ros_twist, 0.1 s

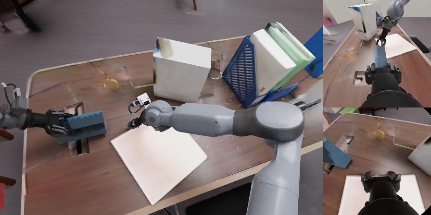R 537 6 6, 35 24 -91, 56 -83 0, 90. L 464 244 126, 18 -69 -70, -97 -26 1, 55. Camera 152 3 853, 47 -12 -87, -6 -99 11

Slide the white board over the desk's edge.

right_twist: {linear: {x: -0.077, y: -0.059, z: -0.004}, angular: {x: 0.00, y: 0.00, z: 0.00}}
right_gripper: {position: 0.090}
left_twist: {linear: {x: 0.000, y: 0.000, z: 0.000}, angular: {x: 0.00, y: 0.00, z: 0.00}}
left_gripper: {position: 0.014}
